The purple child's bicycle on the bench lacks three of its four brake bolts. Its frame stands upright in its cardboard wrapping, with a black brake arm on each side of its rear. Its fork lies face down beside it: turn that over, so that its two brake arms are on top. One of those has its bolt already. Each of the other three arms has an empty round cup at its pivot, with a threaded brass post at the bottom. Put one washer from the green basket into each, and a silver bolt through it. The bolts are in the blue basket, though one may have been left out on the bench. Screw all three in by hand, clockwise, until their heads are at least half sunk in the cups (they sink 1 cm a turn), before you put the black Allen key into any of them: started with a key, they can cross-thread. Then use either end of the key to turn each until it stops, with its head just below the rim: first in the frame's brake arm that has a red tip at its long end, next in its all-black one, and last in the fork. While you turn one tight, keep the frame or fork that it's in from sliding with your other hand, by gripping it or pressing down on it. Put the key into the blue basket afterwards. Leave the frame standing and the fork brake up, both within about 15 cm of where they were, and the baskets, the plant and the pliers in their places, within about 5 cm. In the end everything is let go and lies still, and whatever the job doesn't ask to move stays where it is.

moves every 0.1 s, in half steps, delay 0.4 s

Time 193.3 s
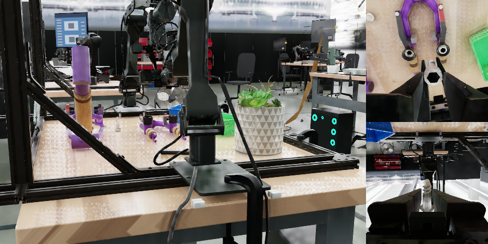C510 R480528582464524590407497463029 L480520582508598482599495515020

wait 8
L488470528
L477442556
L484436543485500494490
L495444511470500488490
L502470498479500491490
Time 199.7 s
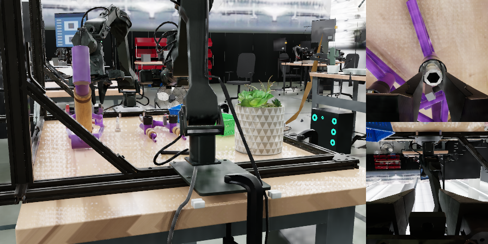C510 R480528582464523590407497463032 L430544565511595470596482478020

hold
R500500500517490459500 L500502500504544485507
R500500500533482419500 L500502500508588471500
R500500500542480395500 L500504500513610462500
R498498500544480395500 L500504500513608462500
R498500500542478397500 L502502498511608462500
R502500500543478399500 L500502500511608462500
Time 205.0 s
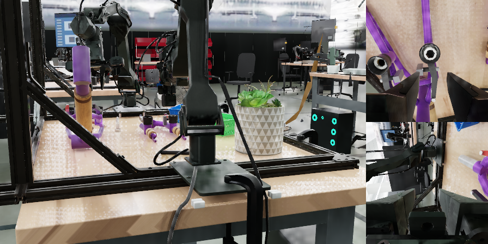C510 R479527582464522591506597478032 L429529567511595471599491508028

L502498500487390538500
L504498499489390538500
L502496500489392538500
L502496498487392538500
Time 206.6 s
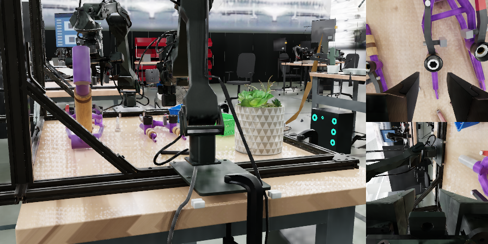C510 R479527582464522591506597478032 L430529564509595471401504484028

L504498499489390536500
L502498500489390536500
L502498500487390538500
L504498499491434523500
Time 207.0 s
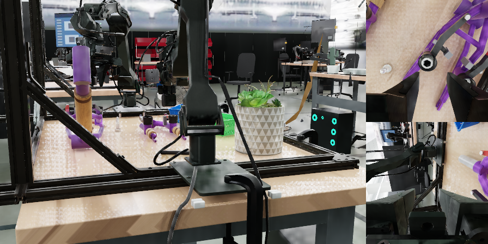C510 R479527582464522591506597478032 L430529565509595471434483427028

L502498500497478506500
hold
hold
L504496497
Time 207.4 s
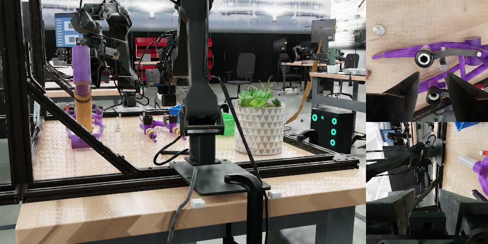C510 R479527582464522591506597478032 L430529566509595470504470405028

L504498499
hold
hold
hold
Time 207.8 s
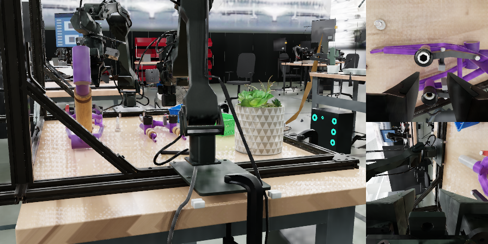C510 R479527582464522591506597478032 L430529566510595470508469405028

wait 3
L514492500499490504500
L557472504491468509500
L611444513482440519500
L651426530475418524500
L666418550471408526500
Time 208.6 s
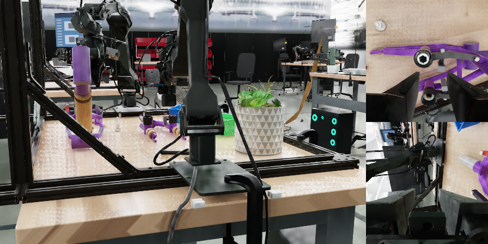C510 R479527582464522591506597478032 L431529566510595470509469405028

L663418569469406526500
L642424575469414524500
L607442570472430520500
L563466548482456513500
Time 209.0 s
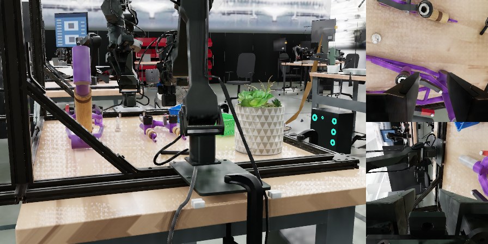C510 R479527582464522591506597478032 L458516571515591461558460429028

L523488519493482505500
L505498503
hold
hold
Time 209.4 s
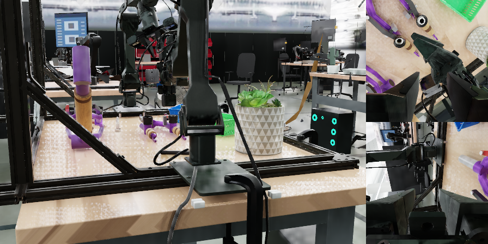C510 R479527582464522591506597478032 L479504584525586456587460472028

hold
hold
hold
hold
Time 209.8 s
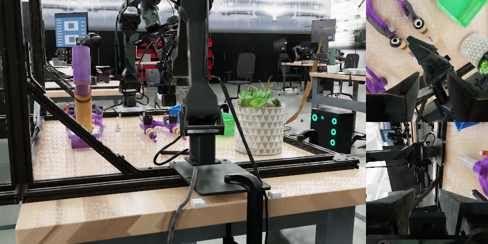C510 R479527582464522591506597478032 L481503585525586455589461476028

hold
L511512505501494504500
L537544517502478512500
L570584539503454522500
L592620566502432530500
L596642596503420534500
L587650617501414536500
L568644626499414534500
L541626622496422531500
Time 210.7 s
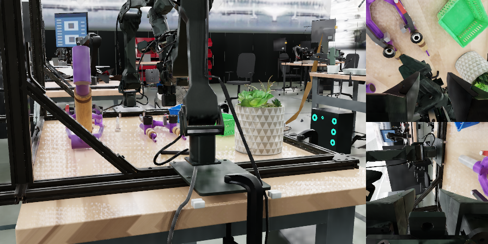C510 R479527582464522591506597478032 L490514591526589462595470496028

L518598601497438523500
L505560564498460514500
L502522526499484506500
L501504504
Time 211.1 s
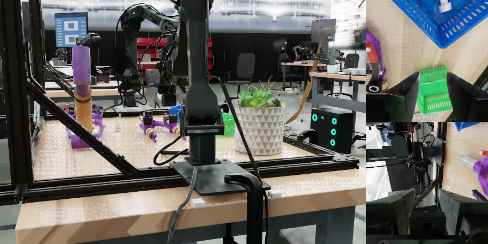C510 R479527582464522591506597478032 L504542614523595477586492551028

hold
hold
hold
hold
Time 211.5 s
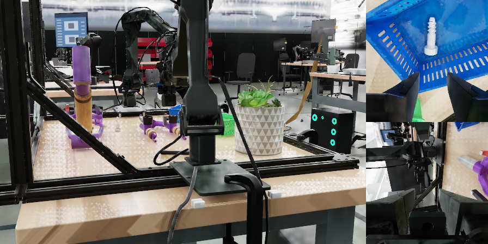C510 R479527582464522591506597478032 L505552625519596481571499570028

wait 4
L502516500
L502556500
L500584500500502500500
L496574501
L496534501
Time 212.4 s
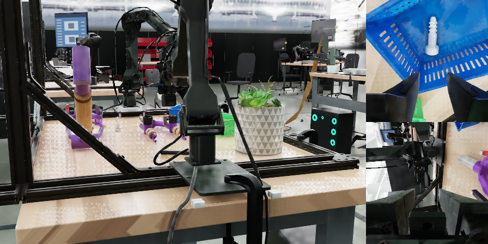C510 R479527582464522591506597478032 L505553625519596481572499570028

L500506500
hold
hold
hold
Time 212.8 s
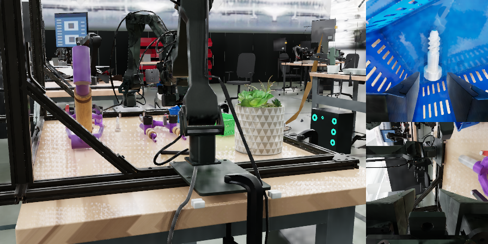C510 R479527582464522591506597478032 L505566625519596481572499569028

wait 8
L500504498
L502508498
L502510498
L502512498
L500510500
L500504500500500500472
L500502500500500500472
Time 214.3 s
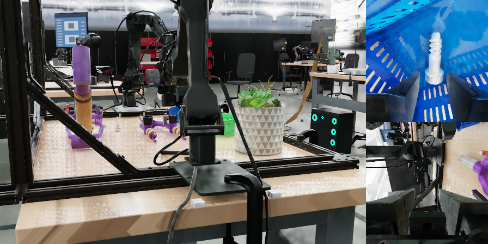C510 R479527582464522591506597478032 L505567625519596481572499569028

L500500500500500500482
L500502500500500500481
L500500500500500500481
hold
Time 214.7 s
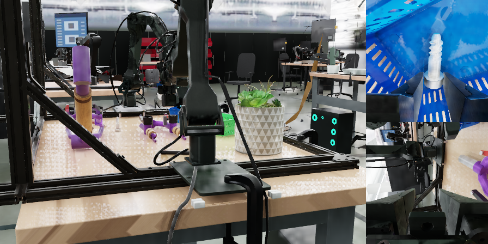C510 R479527582464522591506597478032 L505568624519596481572499569020

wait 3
L498468500
L498434500
L500414500
L498414500
L502448500507534491490
L502482500514566484490
L500500500518584481490
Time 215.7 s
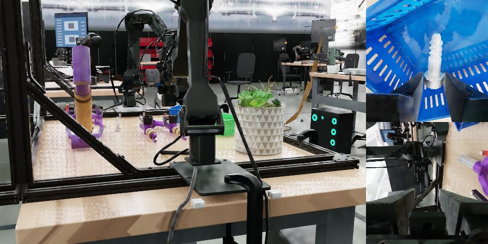C510 R479527582464522591506597478032 L505558624519596481572499569020

L502500500518582481490
L502498500518580481490
L500498498518582481490
L502498498511550488490
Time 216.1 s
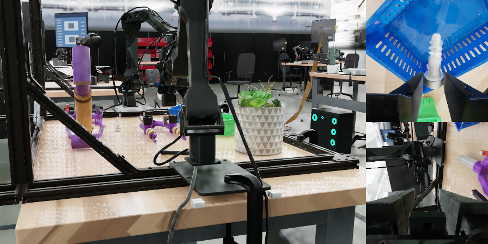C510 R479527582464522591506597478032 L505552625519596481592489539020

L502498498503518495490
hold
hold
L496492486497508496490
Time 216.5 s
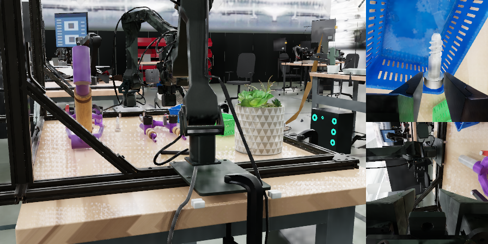C510 R479527582464522591506597478032 L506552625519596480597479492020

L481478452493530491490
L455458407485558482490
L426440373478582473490
L400426362473594467490
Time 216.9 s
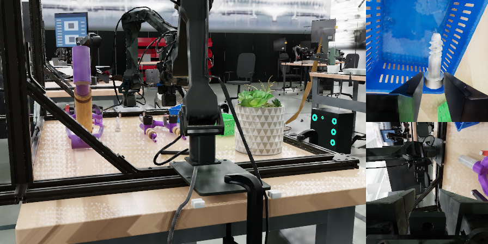C510 R479527582464522591506597478032 L506552625519596480597479488020

L381420371471598466490
L376424394473588467490
L390436422476572473490
L429458455484544484490
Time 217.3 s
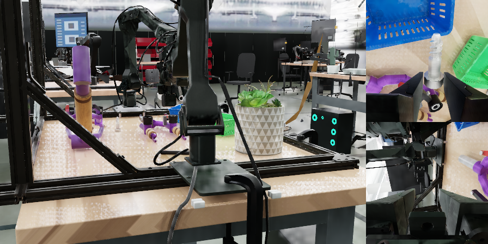C510 R479527582464522591506597478032 L496543606519590461580463453020

L472480484493518493490
L495494497
hold
hold
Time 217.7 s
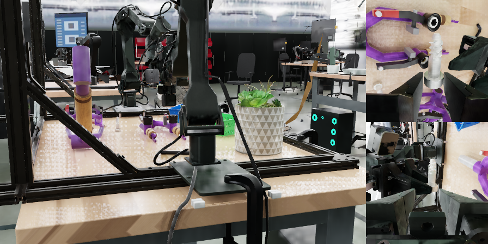C510 R479527582464522591506597478032 L475531586506579439536441428020

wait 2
L508496485
L523490459
L524492452
L512496472
L503500492
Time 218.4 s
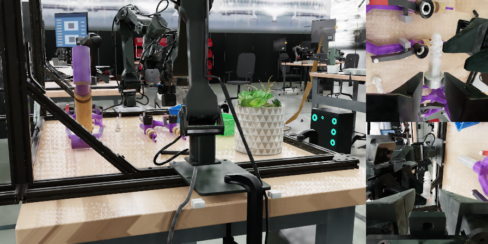C510 R479527582464522591506597478032 L473529584504577437532439427020

hold
hold
hold
hold
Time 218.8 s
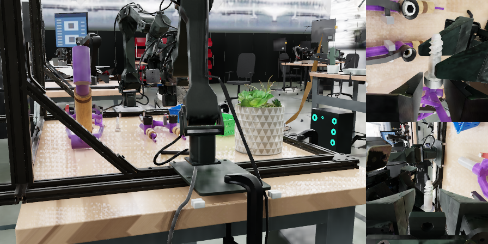C510 R479527582465522591506597478032 L476528578504577437532439427020

R498500500500500500468
R498500500500500500468
R500500500500500500480
R500500502500500500490
R500500502500500500490
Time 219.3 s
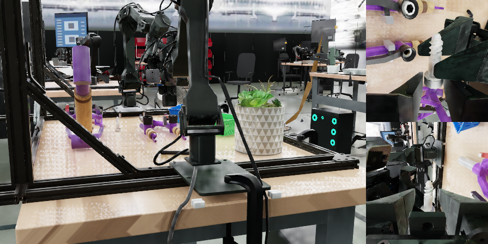C510 R479527582465522591506597478026 L476528578504577437532439427020

R502500500500500500490
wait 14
L500500500500500500514
L500500500500500500513
L500500500500500500511
L500500500
hold
